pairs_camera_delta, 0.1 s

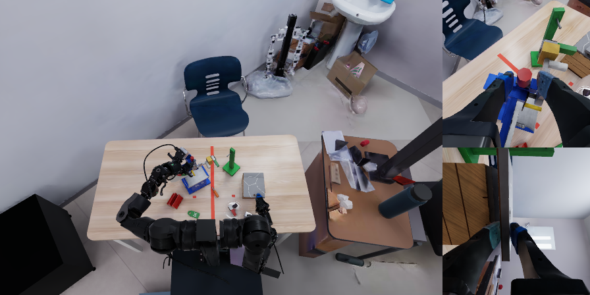R 186 242 1291, -21 -84 50, -1 -51 -86, 9. L -140 55 1228, 61 -29 74, 71 61 -34, 28. Camera 1368, 0 -50 -87

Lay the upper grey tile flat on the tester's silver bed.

R: position x=-20 y=-7 z=-15 rotation rx=+0.3 ry=-0.9 rz=-2.6 grip=-9
